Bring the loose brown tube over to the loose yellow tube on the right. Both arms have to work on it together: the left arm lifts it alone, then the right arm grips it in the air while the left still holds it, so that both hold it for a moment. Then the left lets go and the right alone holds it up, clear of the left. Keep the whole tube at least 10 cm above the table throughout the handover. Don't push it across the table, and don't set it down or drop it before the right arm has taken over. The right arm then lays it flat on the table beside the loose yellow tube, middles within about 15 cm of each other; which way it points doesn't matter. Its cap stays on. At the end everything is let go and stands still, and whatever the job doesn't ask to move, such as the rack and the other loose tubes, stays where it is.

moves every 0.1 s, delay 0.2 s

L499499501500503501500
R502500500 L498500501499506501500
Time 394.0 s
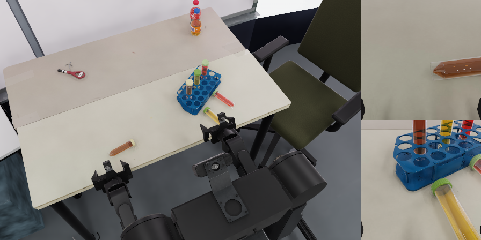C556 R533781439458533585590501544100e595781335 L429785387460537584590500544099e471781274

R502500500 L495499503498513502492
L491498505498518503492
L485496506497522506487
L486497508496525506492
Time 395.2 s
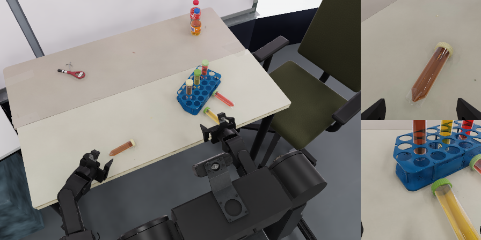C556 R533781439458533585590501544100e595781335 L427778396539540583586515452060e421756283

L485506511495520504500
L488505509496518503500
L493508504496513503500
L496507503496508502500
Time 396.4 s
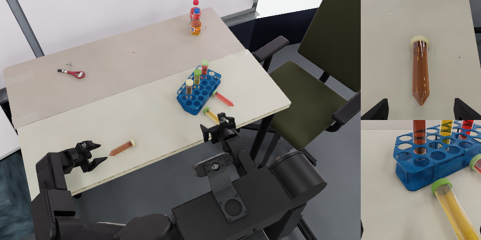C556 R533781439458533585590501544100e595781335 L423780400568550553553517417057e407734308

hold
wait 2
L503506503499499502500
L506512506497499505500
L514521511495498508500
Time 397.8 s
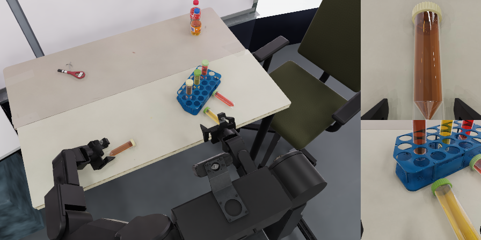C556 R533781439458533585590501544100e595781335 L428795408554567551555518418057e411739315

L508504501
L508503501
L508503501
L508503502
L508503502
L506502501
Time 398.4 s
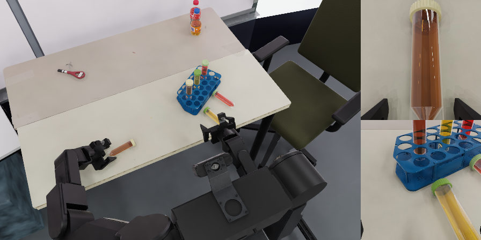C556 R533781439458533585590501544100e595781335 L428796408554567551555518418057e412739316

L503501500
hold
hold
L501501499499500500460
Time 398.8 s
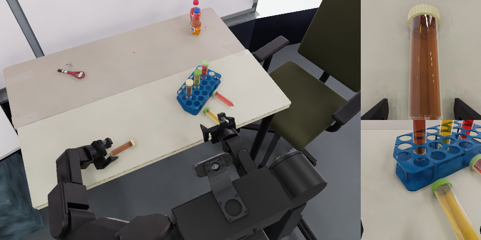C556 R533781439458533585590501544100e595781335 L430796409555567551554518418057e412740317

L501501499499500500460
L501500501500500499470
L501500501500500499486
L500500500500500500486
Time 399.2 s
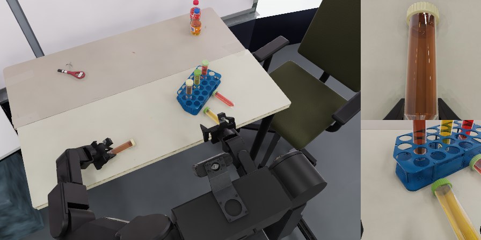C556 R533781439458533585590501544100e595781335 L430797409554567551554518418027e412740317

L500500500500500500486
R498496500499499501500 L501494501502499499490
R496492501497498503500 L501488501504499498490
R490484502495495506493 L504477501509496493490
R485472506495494508493 L507466504514494490490
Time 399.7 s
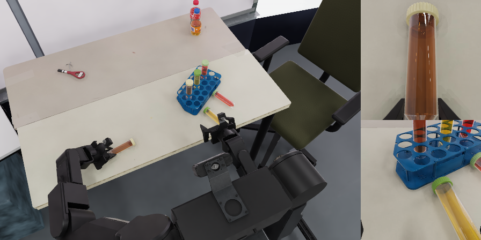C556 R533782439458535583590503544100e594781335 L430797409554567551555517418027e413740316

R481462509495493510489 L505459504517490488490
R477459509493492512493 L506456504518487484490
R474462507492491512489 L512457506517485481490
R471464507493492512493 L517460508514485479490
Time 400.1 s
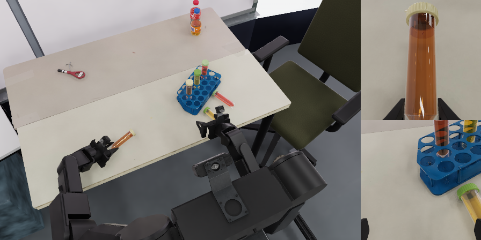C556 R525775439445540573583520551087e591781341 L433785412557546568568520430027e415746308

R468469505492492512488 L524462511512485477490
R465472504490491513492 L531462514510486476490
R465475506490492513488 L532465513506487475490
R465480506489492512493 L530466513504488474490
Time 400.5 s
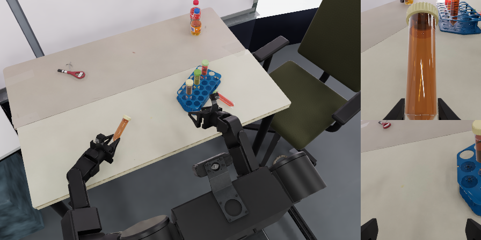C556 R513762439430539559571540558072e583781352 L437773416546519587588505452027e424758300

R463484504488491512490 L530468513502489474490
R462484505488492512494 L531470513501490473490
R461486505487492512494e479490525 L531472513499492472490
R460487504487491512500e482489525 L530473513498494471490
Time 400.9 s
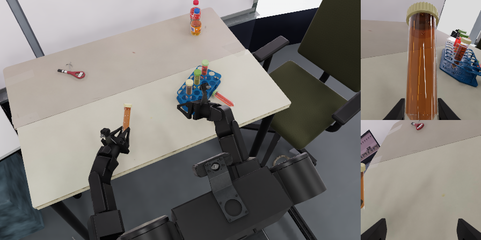C556 R500754440417534544555559559058e573779361 L447765422532505595591470471027e440770301

R460492504489490509500 L528473513498495472490
R460493505488491511500 L528475512497497472490
R460496502489491510500 L525477511497499475490
R465498502490492509500e488489518 L520480509497499478490
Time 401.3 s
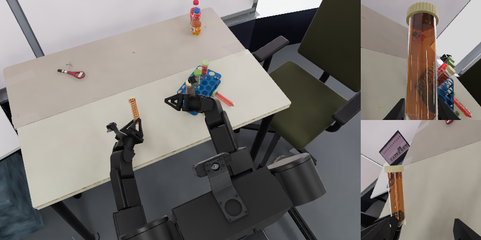C556 R485748442407525528537576553054e565775369 L458761428524502597572433483027e458777307

R476500503493494506500e500491518 L511482506499499485490
R485505503496496501500 L507482504501499490490
R494503503497499500500 L501485501502499495490e494499502
R497502502 L499487499503499499490e491498499
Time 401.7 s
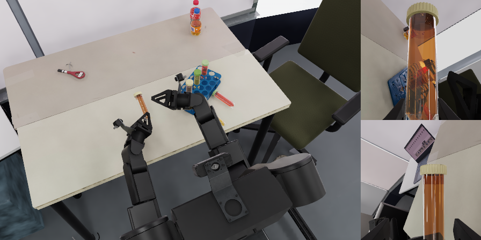C556 R473746441403516516522586547054e559772374 L467758432523503597551415490027e470779312

R498499501 L500489498503501503490
R498498501 L496490498503500502490
R498498501 L496491498
R498498501 L495492498
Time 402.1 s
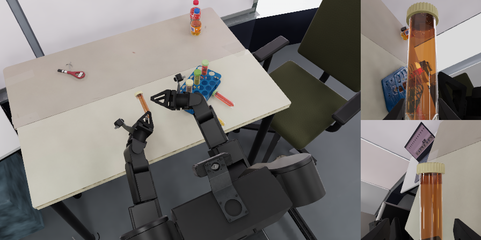C556 R473747442403517516522587545054e559771375 L468757433523501597547412490027e470779313

R498499501 L497492499
L499493500
L500495500
L500496501
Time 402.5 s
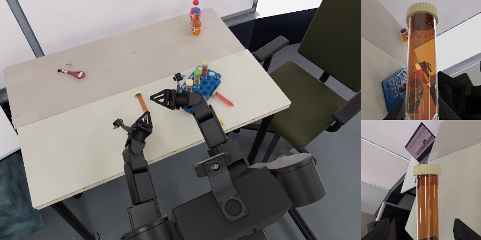C556 R472747442403517516522586545054e559771375 L467756432523501597548413489027e469779312

L500497501
L500498501
hold
hold
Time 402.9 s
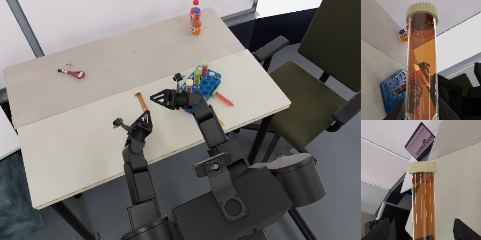C556 R472747442403517516522586545054e559771376 L467755432523500597548413489027e469779312

hold
R492501503501499501500
R485501507501498501500
R476503509501497500500
R470503508501497501500e493485522
R469505503e494487519
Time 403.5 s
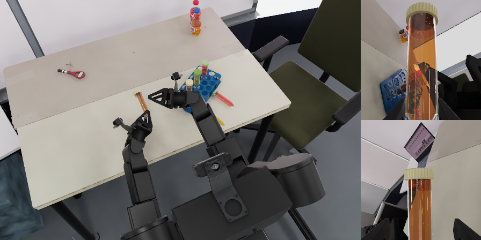C556 R469748445403517515522586546054e558769378 L467755432523500597549413489027e469779312

R475509500500497498500
R488507503
R492504501
R495500499e503497505
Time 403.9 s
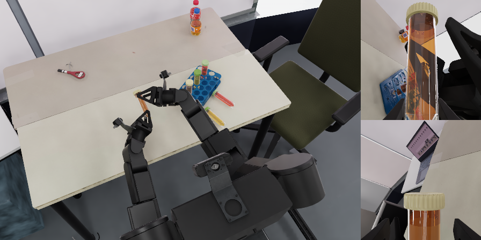C556 R459749446402516513520586547054e555764384 L467755432523500597549413489027e469779312

R497499497e504498504
R499500498
R504500503
R503500502
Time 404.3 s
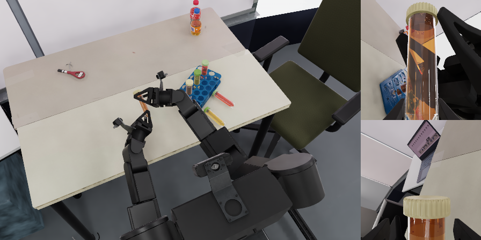C556 R456749446402516512519586547054e554763385 L467755432523500597549413489027e469779312

R503499502
R502499501
R502499501
hold
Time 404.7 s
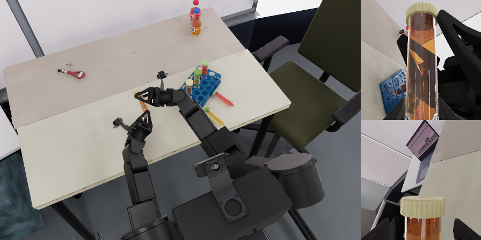C556 R456749446402516512520586547054e555763385 L467755432523500597549413488027e469779312

hold
R501500500500501500460
R500500500500501500460
R500501500500500500473
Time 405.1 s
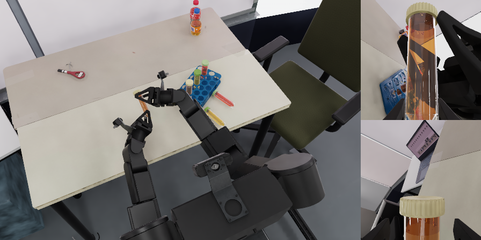C556 R457749446402516512520586547047e555763386 L467755432523500597549413488027e469779312

R500500499500500500485
R500501499500500500485
R500500499500500500485
hold
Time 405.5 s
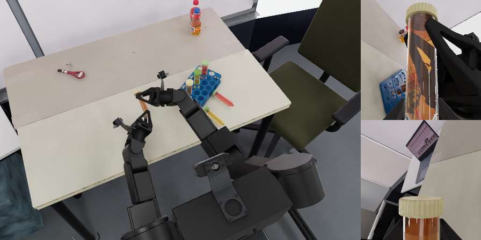C556 R457749446402516513520586547028e555763386 L467755432523500597549413488027e469779313

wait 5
L500501499499500500518
L500501499499500500518
L499500497500500500515
Re507497506 L499499495e488499494
Re508497507 L496500485e486501484
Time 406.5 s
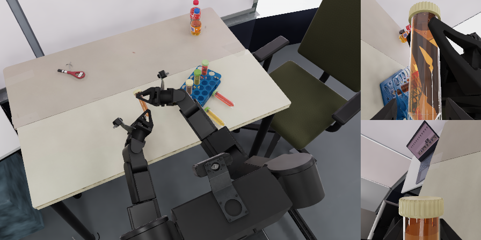C556 R457749446402516513520586547028e555763386 L467755432523500597548413489043e468779312

R501504500 L495503476
R508501504503501497490 L492502462
R513500506505501495490 L490506452
R529501508510502489490 L484505449
